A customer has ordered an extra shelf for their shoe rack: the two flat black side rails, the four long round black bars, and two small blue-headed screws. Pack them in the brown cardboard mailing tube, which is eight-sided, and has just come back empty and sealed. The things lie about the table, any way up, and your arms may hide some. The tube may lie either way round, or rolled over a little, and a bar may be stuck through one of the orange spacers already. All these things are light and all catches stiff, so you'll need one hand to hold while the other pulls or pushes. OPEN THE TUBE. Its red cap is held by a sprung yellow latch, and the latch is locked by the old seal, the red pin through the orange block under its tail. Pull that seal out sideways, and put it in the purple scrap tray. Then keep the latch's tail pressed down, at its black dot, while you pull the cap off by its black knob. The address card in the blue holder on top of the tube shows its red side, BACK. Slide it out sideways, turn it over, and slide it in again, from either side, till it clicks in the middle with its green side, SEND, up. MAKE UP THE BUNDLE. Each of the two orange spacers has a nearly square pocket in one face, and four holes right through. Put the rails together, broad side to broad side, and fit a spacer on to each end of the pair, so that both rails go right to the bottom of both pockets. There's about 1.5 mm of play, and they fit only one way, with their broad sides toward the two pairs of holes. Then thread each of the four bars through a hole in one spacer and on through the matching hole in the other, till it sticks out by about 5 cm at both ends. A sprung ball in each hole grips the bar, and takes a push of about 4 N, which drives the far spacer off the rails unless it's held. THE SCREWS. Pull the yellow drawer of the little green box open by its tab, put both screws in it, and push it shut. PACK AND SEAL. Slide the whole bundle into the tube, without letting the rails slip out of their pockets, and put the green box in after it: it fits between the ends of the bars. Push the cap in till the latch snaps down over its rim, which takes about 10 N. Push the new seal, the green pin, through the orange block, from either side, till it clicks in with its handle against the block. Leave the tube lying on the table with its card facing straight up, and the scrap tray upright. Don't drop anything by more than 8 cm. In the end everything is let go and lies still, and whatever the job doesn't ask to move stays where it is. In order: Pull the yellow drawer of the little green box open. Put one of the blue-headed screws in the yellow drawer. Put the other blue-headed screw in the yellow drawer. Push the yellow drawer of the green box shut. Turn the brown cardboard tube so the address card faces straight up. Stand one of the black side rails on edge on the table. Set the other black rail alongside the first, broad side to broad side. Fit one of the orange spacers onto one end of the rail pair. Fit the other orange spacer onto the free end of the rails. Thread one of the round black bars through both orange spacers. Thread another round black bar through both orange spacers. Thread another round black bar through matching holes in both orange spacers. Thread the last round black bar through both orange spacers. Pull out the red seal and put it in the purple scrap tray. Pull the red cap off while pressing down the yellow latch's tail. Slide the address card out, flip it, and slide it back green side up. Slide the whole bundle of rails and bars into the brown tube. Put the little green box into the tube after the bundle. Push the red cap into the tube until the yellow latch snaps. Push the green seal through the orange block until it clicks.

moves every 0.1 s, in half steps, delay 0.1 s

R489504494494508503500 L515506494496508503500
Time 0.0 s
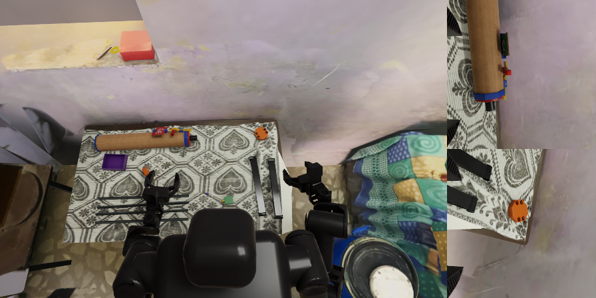C569 R575751330473559576594499534094e581738211 L436752326510527596599500490095e426728181

R477508489487516508500 L530512490493516505500
R459504486484520512500 L547516482489524509500e428480506
R454508484490524515500 L556522477487530510500e418480513
R467498493499512510500 L536510485493520507500
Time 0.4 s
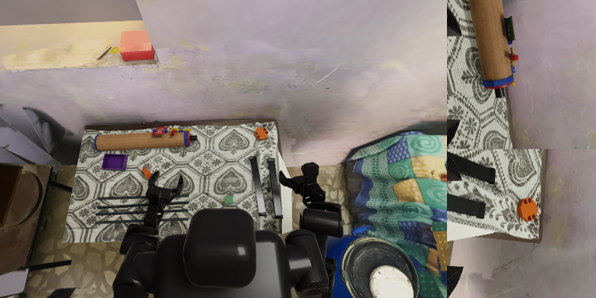C569 R569754327480565573598509519094e578741215 L444755323522535591597504474095e419727182

R484498496492504503500e579476511 L513502496498506502500
R483502490481514504500e606474538 L528510490493514505500
R479504477473528508500e602474540 L551518481487526510500
R464498465468538516500e597470531 L559518480487532510500
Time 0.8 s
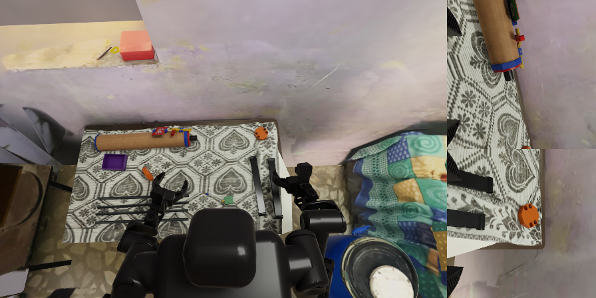C569 R564757327479567572598512517094e577742216 L448758320529540587594506466095e412725184

R456492454463548521500e596464519 L561516480488532511500
R452496439454554526500e587466514 L559518480486532512500
R450512423443560531500e569472513 L561516478487532510500
R450534410433562533500e547480512 L561514480488532511460
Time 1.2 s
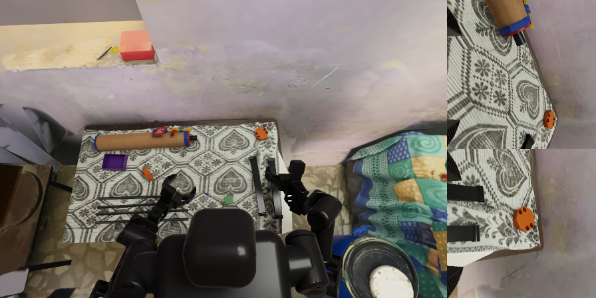C569 R556753329485567572598519502094e585739219 L461763315545553572582508443095e401726194

R448550406429560533500e524492513 L561518478487532510460
R442556409431552529500e544482520 L561516480487534510460
R437548427446540523500 L561516482488532511460
R440530452464528515500 L559516482488532511466
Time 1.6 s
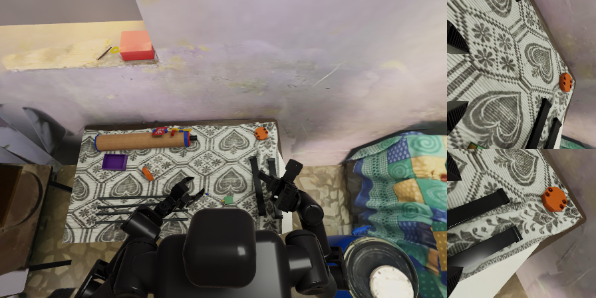C569 R547760316492588547586530458094e595734225 L474767310555564554566507425050e395728209

R446516468474524513500e614422600 L559518480487532510477e482512601
R451514471476524513462e593422621 L557518481488532511488
R450516469476524513462 L555518483488532511500
R451514471478524511466 L544516486488526511500
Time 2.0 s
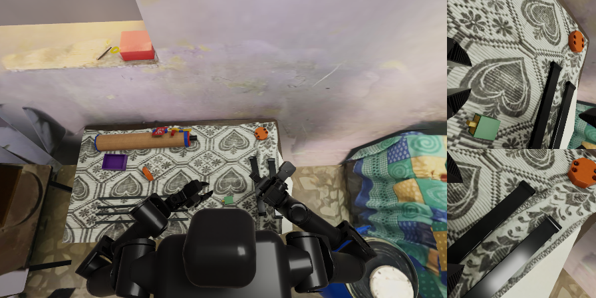C569 R538763311491593534574530439084e610723241 L484771306560572536549503413028e393731225

R453512473478524511480 L538512491493520509500
R455512476478524511495 L529506494495514505500
R455512478478524511500 L519504494496510503500
R453512477478524513500 L510502499
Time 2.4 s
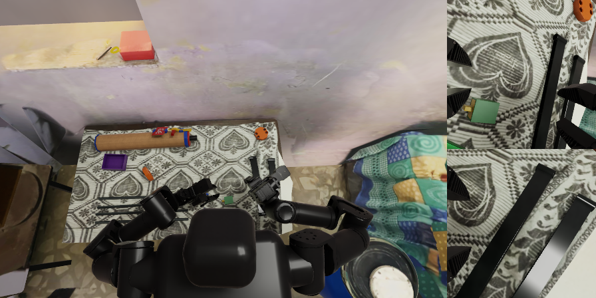C569 R528767305486597519554523419056e609716264 L491774303559577523537500407027e395732238

R454512480480526513500 L504500501
R455514478478528513500
R453514477478526513500
R455512478480526513500
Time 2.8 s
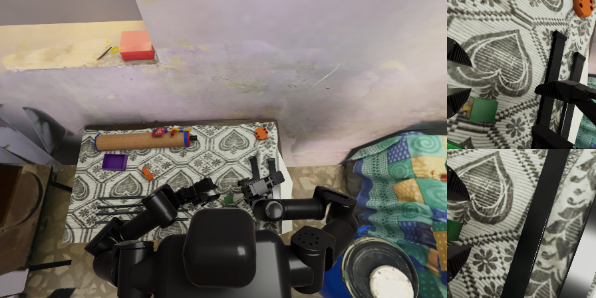C569 R519769301480598508537515408056e602718273 L491774303559577523536500407027e395732240

R457512478478526513500e459522519
R462512479480524511500e466516514 Le491492505
R467506490487520510500 Le491492505
R475504493489514507500 L496502503
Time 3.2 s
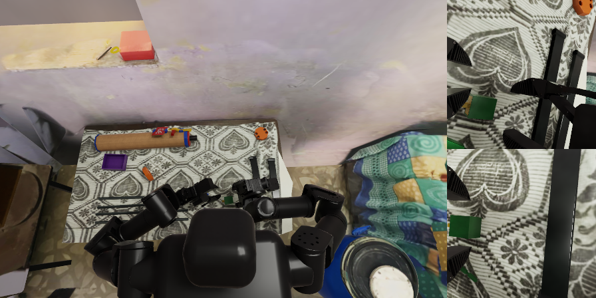C569 R511771296472596498519504402056e595723276 L492774303560577522536499407027e395732241

R485504494491510505500
R492502497496504503500
Re501492508
Re500490512
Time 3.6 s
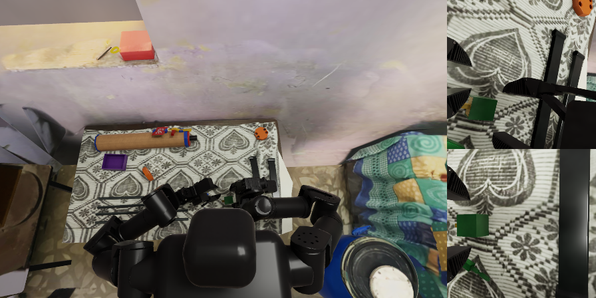C569 R508773295469595495514499401056e592725275 L492774303560577522536499407027e394732241

R501496504
hold
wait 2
R496514497
R490530497
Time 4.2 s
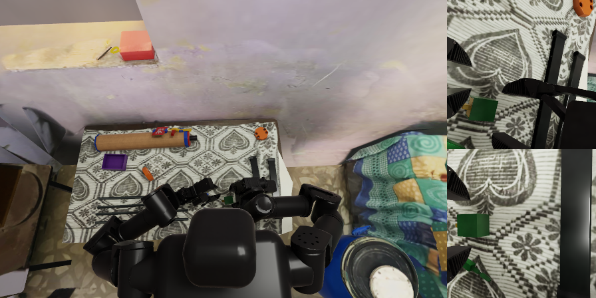C569 R508773296469595496513500401056e592725275 L492774303560577523536500407027e394731241

R485544492
R483544492
R485534492e491512493
R489526494e492506497
